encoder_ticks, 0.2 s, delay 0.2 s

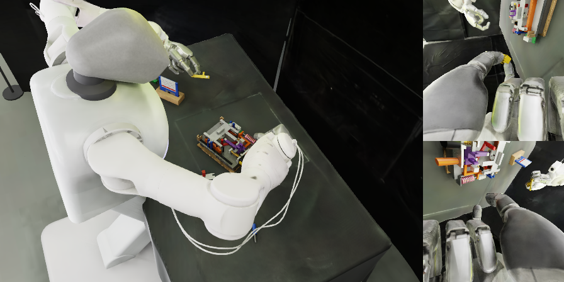R joints 106 -55 -34 94 -47 4 -4, 478 -130 176, -18 64 -74, -95 8 30, 18, tips -47 -82 196, -43 -106 195, -27 -77 97, -8 -80 92, 11 -86 81. L joints 45 -85 25 109 -22 7 -9, 399 229 189, 3 -95 -32, 67 25 -69, 9, tips -43 84 191, -45 102 191, -27 78 98, -5 79 94, 13 85 84. Camera -59 -776 1223, 29 53 -80, 89 -46 1
3258,1422,1666,3121,1515,2091,2008,18,-47,-82,196,-43,-106,195,-27,-77,97,-8,-80,92,11,-86,81,2555,1076,2328,3287,1792,2124,1945,9,-43,84,191,-45,102,191,-27,78,98,-5,79,94,13,85,84

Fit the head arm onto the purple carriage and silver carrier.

3156,1438,1713,3068,1751,2160,2109,21,-47,-83,196,-43,-106,195,-27,-77,97,-8,-79,92,11,-86,81,2554,1170,2330,3245,2051,2207,1855,0,-43,84,191,-45,102,191,-27,78,98,-5,79,94,13,85,84
